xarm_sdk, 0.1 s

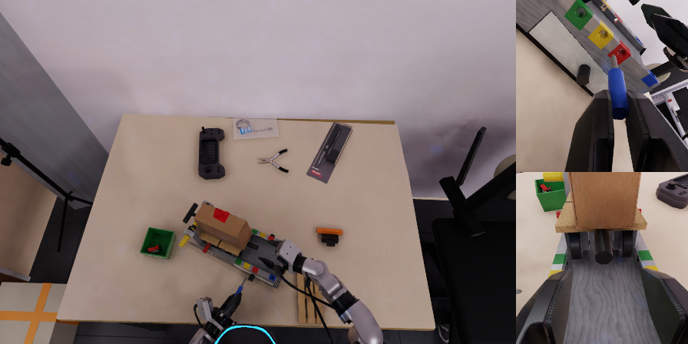R 335 -28 126, 38 86 -34, 91 -42 -3, 52. L 211 50 73, 83 -54 -13, -23 -55 80, 12. Camera 67 -24 1099, 48 3 -88, 5 -100 -1
right.set_servo_cartesian([335.4, -28.5, 125.8, -174.7, -69.8, 60.2])
right.set_gripper_position(537)
left.set_servo_cartesian([211.5, 50.1, 73.1, 99.1, -35.5, 51.7])
left.set_gripper_position(121)

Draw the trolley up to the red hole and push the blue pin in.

right.set_servo_cartesian([335.4, -26.7, 125.8, -177.0, -69.6, 62.9])
right.set_gripper_position(401)
left.set_servo_cartesian([206.3, 39.2, 76.6, 99.6, -39.1, 51.4])
left.set_gripper_position(0)
